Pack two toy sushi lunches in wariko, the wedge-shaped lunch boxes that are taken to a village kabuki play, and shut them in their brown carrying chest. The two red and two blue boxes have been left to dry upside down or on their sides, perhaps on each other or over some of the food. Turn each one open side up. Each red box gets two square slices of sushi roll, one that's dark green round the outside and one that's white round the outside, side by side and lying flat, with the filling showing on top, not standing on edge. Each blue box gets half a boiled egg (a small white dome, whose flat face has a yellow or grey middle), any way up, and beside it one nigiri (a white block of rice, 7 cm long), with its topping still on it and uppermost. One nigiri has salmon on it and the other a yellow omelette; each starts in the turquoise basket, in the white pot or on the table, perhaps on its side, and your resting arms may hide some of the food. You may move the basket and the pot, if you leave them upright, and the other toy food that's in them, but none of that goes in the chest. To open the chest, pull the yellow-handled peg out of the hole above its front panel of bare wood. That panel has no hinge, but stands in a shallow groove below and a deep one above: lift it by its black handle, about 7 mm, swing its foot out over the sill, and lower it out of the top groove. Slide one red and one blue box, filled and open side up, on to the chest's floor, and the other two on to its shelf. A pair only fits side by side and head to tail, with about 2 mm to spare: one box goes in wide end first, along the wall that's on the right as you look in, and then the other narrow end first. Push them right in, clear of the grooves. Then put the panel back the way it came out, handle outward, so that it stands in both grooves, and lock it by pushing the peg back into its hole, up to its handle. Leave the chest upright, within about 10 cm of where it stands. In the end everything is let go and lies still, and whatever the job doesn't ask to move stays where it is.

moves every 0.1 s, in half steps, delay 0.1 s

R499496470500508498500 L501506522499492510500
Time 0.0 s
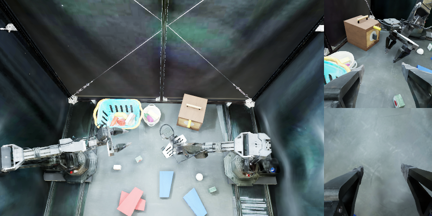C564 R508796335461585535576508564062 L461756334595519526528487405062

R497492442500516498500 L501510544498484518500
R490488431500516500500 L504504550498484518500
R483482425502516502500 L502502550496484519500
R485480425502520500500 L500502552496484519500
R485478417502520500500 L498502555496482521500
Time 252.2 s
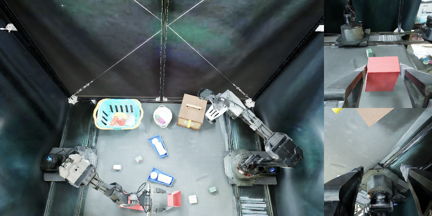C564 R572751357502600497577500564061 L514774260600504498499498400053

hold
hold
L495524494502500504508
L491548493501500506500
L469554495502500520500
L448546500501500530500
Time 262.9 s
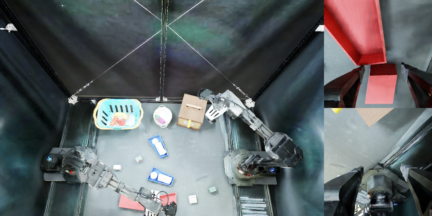C564 R572751357502600497577500564061 L484806254483599502486499401062

L492506503
L492504503
L492502503
L492502501
L494502501
L494502501
L494502501
L494502501
L494502501
L494502501
L496500500
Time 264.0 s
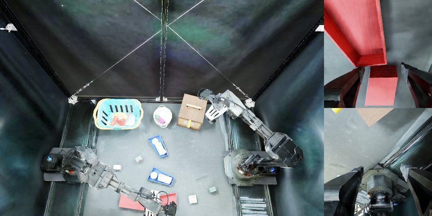C564 R572751357502600497577500564061 L484807255483598502486500401062

hold
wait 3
L488498501
L476500505
L468496504
L468490504
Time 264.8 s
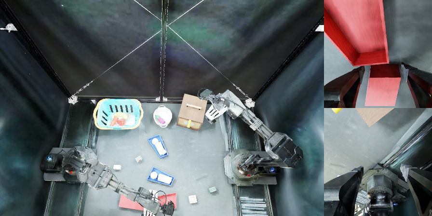C564 R572751357502600497577500564061 L480809256481598503486500401062

L480490500
L494490499
L502488498
L504490498
L504488498
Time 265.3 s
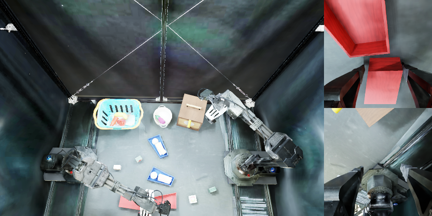C564 R572751357502600497577500564061 L476810256481598503486500401062

L504488498
L504488498498498496492
L506490497498498496492
L504490498498498498484
L504488498498498498484
L504490500498498498484
L504490500498500496492
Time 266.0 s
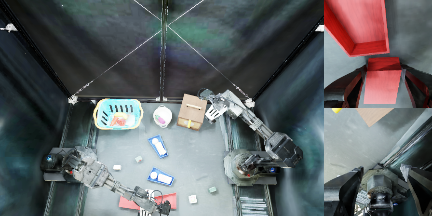C564 R572751357502600497577500564061 L476809256481598503486500401054

L506490499498500496492
L504460500498498498492
L504430500
L508396497
L513378494497498494490
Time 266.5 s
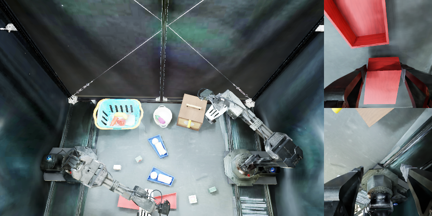C564 R572751357502600497577500564061 L475804256480598503486500401054

L513356494497498494490
L513338494497498494490
L498332502486500485490
L483336508477502478490
L471368513466504468490
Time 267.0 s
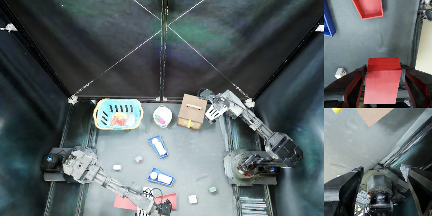C564 R572751357502600497577500564061 L475775256484599499486497401054

L462406522462502464490
L457440527459500458490
L453460528461498456490
L449476530463494454490
L448486534465492454490
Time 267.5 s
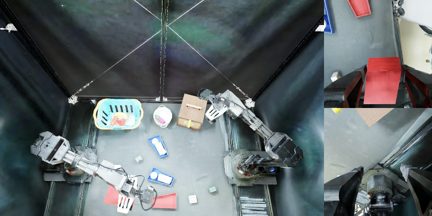C564 R572751357502600497577500564061 L465758260512595472480475405054

L450498538468488451490
L454510541470486451490
L477520525472482449490
L499526512472480447490
L534528482476482452490
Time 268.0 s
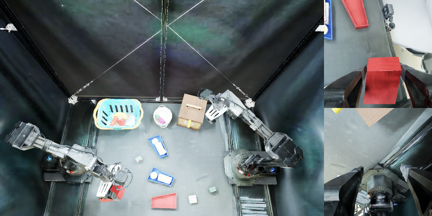C564 R572751357502600497577500564061 L455758267548575454476461411054

L558524459479484456490
L571526450485484459490
L573528453490480463490
L564530464496478464490
L558534477502474464490
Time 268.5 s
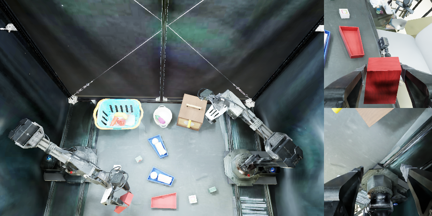C564 R572751357502600497577500564061 L466762260575547454473457414054

L544534495508468465490
L535532508512468462490
L520526520518468460490
L509520527523468457490
L492508533529468452490
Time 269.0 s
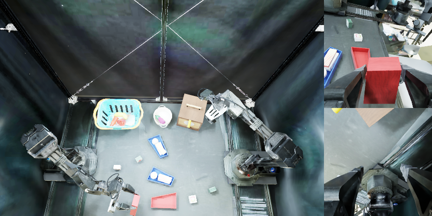C564 R572751357502600497577500564061 L474766259594524474482469407054

L478500537535468450490
L466504536535472452490
L462512535535474454490
L472538521525484469490
L485558512514492484490
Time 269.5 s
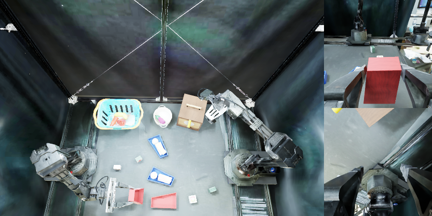C564 R572751357502600497577500564061 L468767266600492497496494400054

L493548509510498497490
L497526506508500499490
L498514504
L498510504
L498510504
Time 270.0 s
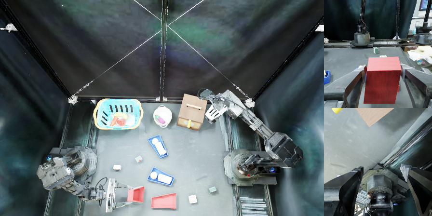C564 R572751357502600497577500564061 L467772266599488498498498400054

L498510504
L498510504
L498508504
L498508504
L498506504
L500506504
L500506504
L500506504
L500506504
L500504504
L500504504
L500504504
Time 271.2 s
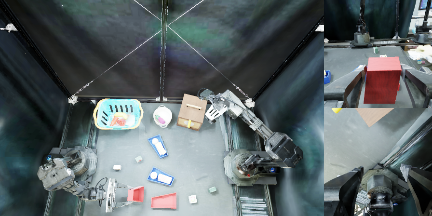C564 R572751357502600497577500564061 L467773266599488497497499400054

L500504504
L500504504
L500502504
L500502504
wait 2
L500526504498498504508
L500548504497496506500
L476550505498496516500
L449536498499498524500
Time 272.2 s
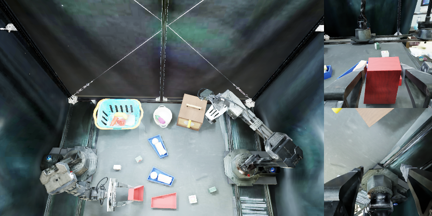C564 R572751357502600497577500564061 L467778268600491500500499400054

L431534492498502532500
L425536494498502534500
L431546496498502536500
L433554498498502536508
L441564499498500536500
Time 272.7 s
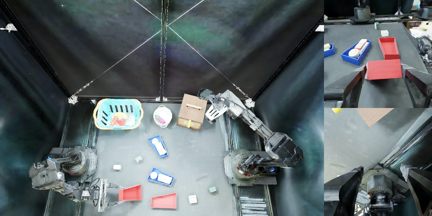C564 R572751357502600497577500564061 L454786267599513500500499400055

L450564500498500534500
L466546500499500524500
L476538499498500520500
L480536498498500518500
L482534498498500516500
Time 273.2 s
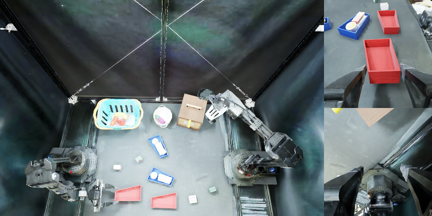C564 R572751357502600497577500564061 L445797267594533500500498400055

L484528498499502512500
L488524497501502510500
L490522497501502510500
L490522497499500510500
L492522499499500510500
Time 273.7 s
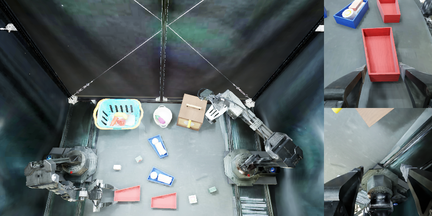C564 R572751357502600497577500564061 L443802267591540499500498400054

L492520499499500508500
L492520497501502508500
L496514498
L496508498
L498506498
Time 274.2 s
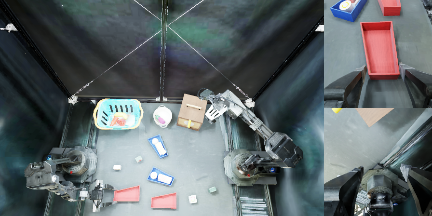C564 R572751357502600497577500564061 L442804267590544499500498400054

L498506498
L498506498500500502514
L498506498500500502508
L498504498500500502505
hold
hold
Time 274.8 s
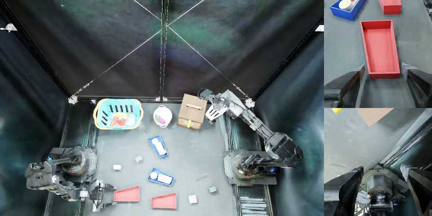C564 R572751357502600497577500564061 L442805267589545499500498400061

hold
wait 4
L480484500500502498500
L458466501502502498500
L454438499
L460420505
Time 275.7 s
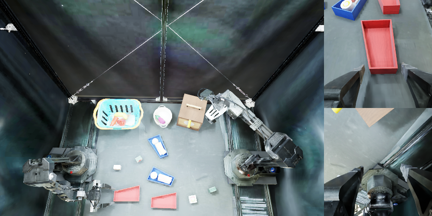C564 R572751357502600497577500564061 L438802267589545499499499400061

L484444480481502512500
L498474450465504524500
L513498420452508536500
L521504401444512541500
L526492396441514543500
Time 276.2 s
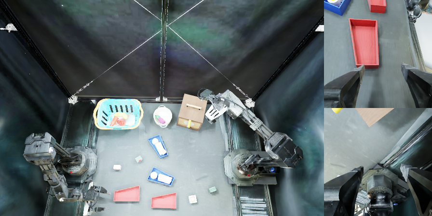C564 R572751357502600497577500564061 L435795258581557485497479402061

L529478398441518543500
L531462416446518540500
L531452434454520539500
L528446463464520538500
L524446481469518532500
